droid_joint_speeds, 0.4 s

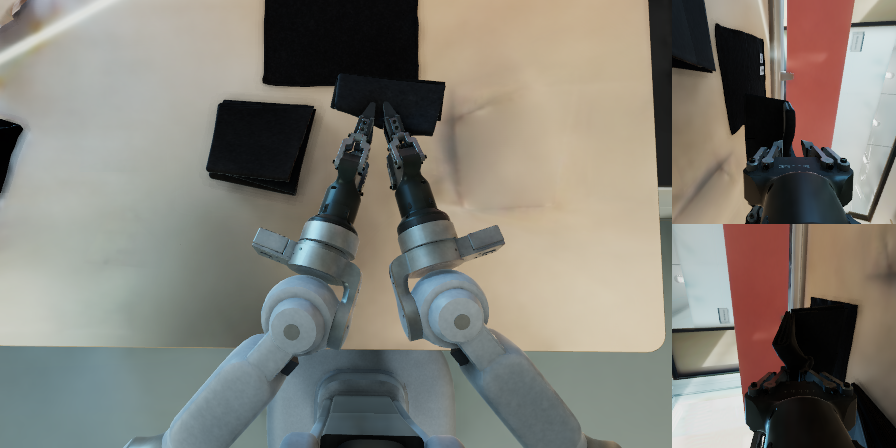R joints -66 74 -8 113 99 26 26, 545 -20 215, 95 23 -21, -22 -1 -98, 13. L joints 70 -72 3 -117 -102 -25 -26, 533 7 226, 94 -28 -21, 23 1 97, 30. Camera 305 35 826, 12 3 -99, 1 -100 -3

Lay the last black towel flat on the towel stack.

[0.00, 0.00, 0.00, 0.00, 0.00, 0.00, 0.00, 1.00, -0.04, -0.01, -0.01, 0.05, -0.02, 0.02, 0.01, 0.70]
